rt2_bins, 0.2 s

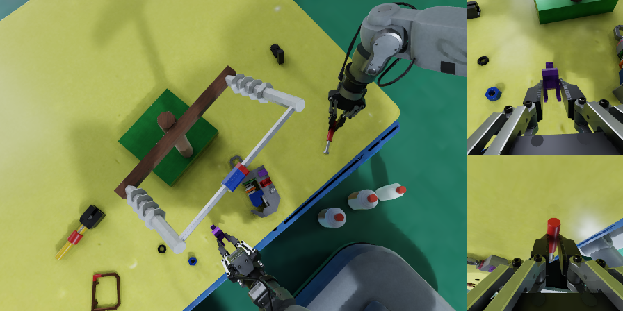R 472 -275 48, -27 42 -86, -84 -54 0, 13. L 452 138 47, 74 0 -67, 1 -100 0, 21. Camera 463 91 957, 14 -13 -98, -67 -74 0

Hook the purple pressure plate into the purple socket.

0 126 143 144 128 128 110 255 126 113 132 130 143 121 255
